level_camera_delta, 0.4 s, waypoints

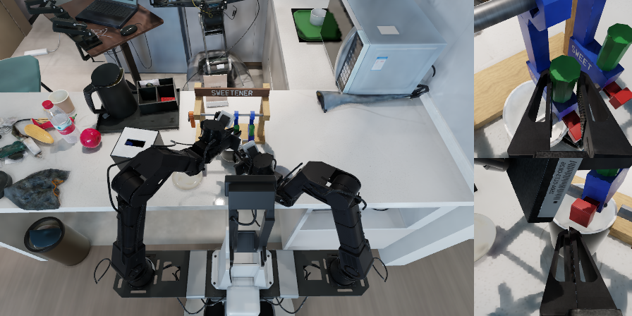R 11 773 526, -53 28 80, 83 0 55, 0. L 6 725 588, 50 38 78, 84 -1 -54, 19. Camera 904, 1 84 55, 100 -1 0

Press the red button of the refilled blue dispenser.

R501499512500501499500 L501499500500500500489
